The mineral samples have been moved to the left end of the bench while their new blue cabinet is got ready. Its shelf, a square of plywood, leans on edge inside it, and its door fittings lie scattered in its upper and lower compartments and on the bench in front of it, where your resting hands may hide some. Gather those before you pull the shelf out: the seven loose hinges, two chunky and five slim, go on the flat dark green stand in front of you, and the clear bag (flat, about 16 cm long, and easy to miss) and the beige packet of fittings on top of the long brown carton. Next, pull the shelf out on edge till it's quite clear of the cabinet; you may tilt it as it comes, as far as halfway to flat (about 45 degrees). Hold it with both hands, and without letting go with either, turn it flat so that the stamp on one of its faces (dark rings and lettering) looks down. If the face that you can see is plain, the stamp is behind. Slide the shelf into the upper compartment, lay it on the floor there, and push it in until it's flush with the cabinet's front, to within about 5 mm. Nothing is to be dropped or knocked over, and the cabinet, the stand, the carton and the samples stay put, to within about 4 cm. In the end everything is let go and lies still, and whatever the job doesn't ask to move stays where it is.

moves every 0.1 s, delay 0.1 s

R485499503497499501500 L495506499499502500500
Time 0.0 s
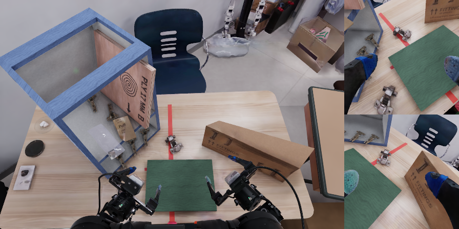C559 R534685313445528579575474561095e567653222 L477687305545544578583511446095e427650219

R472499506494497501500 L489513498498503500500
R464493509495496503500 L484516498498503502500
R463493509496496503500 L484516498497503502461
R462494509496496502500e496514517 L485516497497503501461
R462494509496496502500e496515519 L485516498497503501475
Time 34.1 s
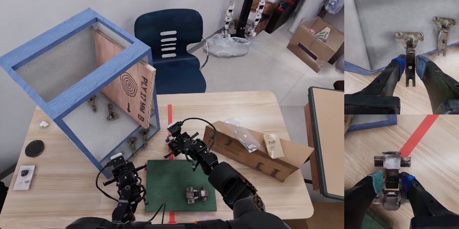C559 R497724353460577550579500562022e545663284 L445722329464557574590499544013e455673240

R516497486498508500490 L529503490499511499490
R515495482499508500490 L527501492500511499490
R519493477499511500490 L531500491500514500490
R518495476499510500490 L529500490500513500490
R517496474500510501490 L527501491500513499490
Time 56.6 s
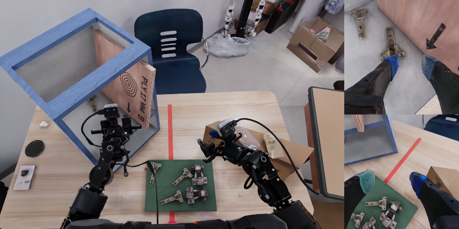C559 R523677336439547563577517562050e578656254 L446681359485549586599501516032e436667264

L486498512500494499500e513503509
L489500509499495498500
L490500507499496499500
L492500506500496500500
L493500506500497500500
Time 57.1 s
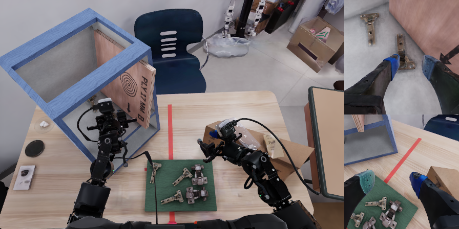C559 R523677336439547563577517562050e578656254 L440681363479550584597500524032e440667267

L493500506500497499500
L493500506500497499500e508501505
L494499505e509502504
L497500503
L497500501
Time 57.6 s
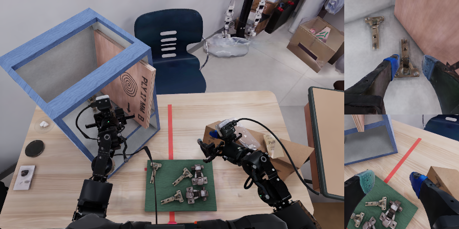C559 R523677336439547563577517562050e578656254 L438680365476549583596500528032e442668270

hold
hold
hold
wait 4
L497508506499498500500
L493515512
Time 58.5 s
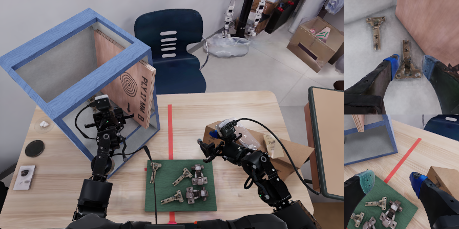C559 R523677336439547563577517562050e578656254 L437681366475550583596499529032e442667270

L493517513500498500500
L493515511
L496513511
L495512511
L497507506500499500468
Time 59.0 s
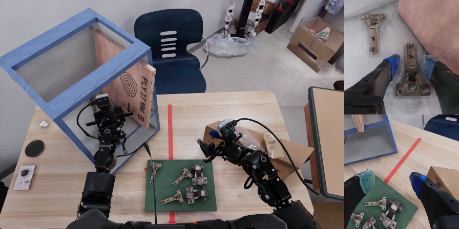C559 R523677336439547563577517562050e578656254 L434688372473550582595500531032e445666274

L499502502500499500468
L500499501500500500482
L500500501500500500488
L500495498501500500488
L501490495501500500488
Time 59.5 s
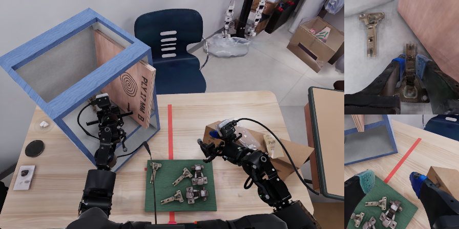C559 R523677336439547563577517562050e578656254 L434689373473551582595500531013e445666276

L503482491
L502479487
L502485492
L501494497
hold
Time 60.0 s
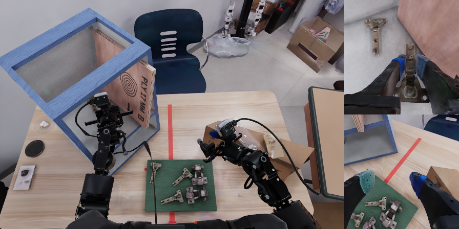C559 R523677336439547563577517562050e578656254 L435682369474550582595499531013e443667273

hold
hold
L508496488500502501490
L518493477501503501490
L523492476502504500490
L525494475501506500490
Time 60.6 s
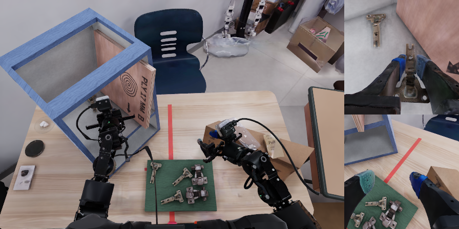C559 R523677336439547563577517562050e578656254 L439681364475550583596499529013e443668268

L524494474501506501490
L526495472501507501490e509509474
L518497482501505500490e512508482
L520501482501505499490
L520501478502506501490
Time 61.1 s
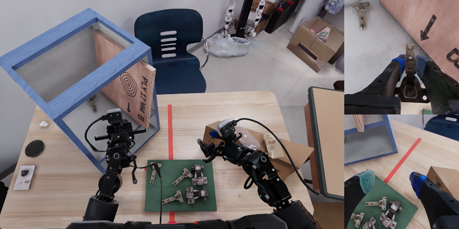C559 R523677336439547563577517562050e578656254 L450679352482549585598500520013e445672258

L527503472501508500490
L519501482501506500490
L519503484502507500490e507502481
L523507481502508500490e508501476
L528514474500510499490
